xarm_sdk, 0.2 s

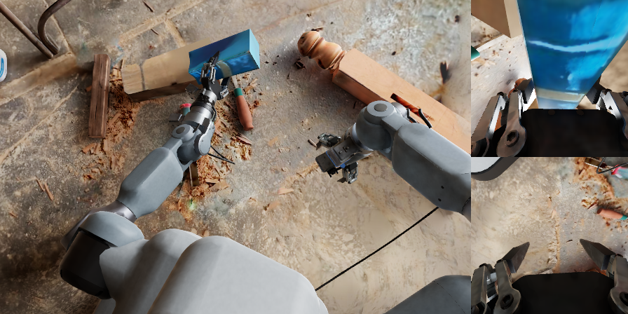R 398 -111 262, -17 10 -98, 54 84 0, 99. L 572 284 196, 96 9 -26, 18 52 83, 79. Camera 110 29 1431, 17 8 -98, 42 -91 0
right.set_servo_cartesian([398.1, -111.0, 261.8, -179.8, -11.3, 147.0])
right.set_gripper_position(832)
left.set_servo_cartesian([571.5, 284.4, 196.5, 107.3, 29.0, 103.8])
left.set_gripper_position(661)

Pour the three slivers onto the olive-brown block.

right.set_servo_cartesian([398.1, -110.8, 261.8, -179.9, -11.3, 147.0])
right.set_gripper_position(839)
left.set_servo_cartesian([569.5, 288.7, 197.3, 106.6, 29.6, 103.6])
left.set_gripper_position(459)
